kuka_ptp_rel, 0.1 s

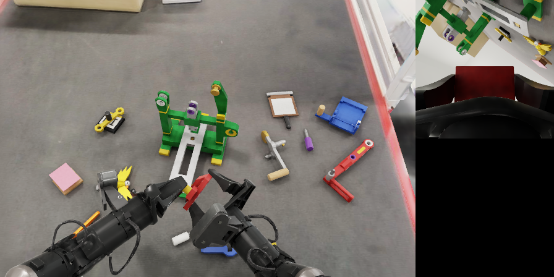R joints 46 100 -32 12 -53 -44, 326 -11 157, 81 56 -19, -54 56 -63, 76. L joints -31 86 -31 25 -43 -95, 309 35 207, 66 -74 -14, 8 25 -96, 15. Camera 22 -23 795, 56 0 -83, 1 -100 0

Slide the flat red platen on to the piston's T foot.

R: GRIP(85.8)
L: GRIP(0.0)
